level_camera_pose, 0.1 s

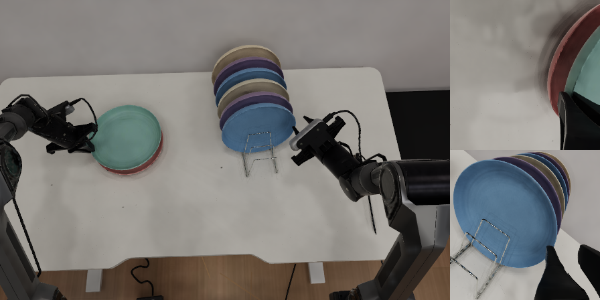R 183 820 429, -37 45 81, 73 -41 55, 30. L -375 931 422, 34 94 6, 90 -34 29, 3. Camera 994, -1 91 41, 100 1 0
R546705357463545581573459555030 L406733356534594506590466529003

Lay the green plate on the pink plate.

L406738356532594506590467528000
